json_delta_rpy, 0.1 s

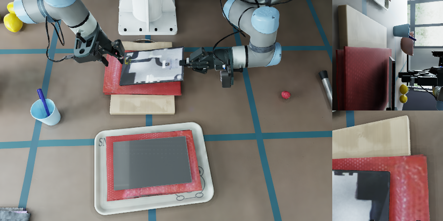R 321 -127 77, 3 33 -94, -10 -94 -33, 60. L 347 124 99, -10 -96 -28, -3 -27 96, 6. Camera 850 2 799, -41 7 -91, 6 100 5

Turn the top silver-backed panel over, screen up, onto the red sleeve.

{"right": {"position": {"x": 0.1, "y": -2.0, "z": 2.9}, "rotation": {"roll": 1.0, "pitch": -0.1, "yaw": 0.0}}, "left": {"position": {"x": -0.1, "y": 0.2, "z": 1.4}, "grip": 0.00}}
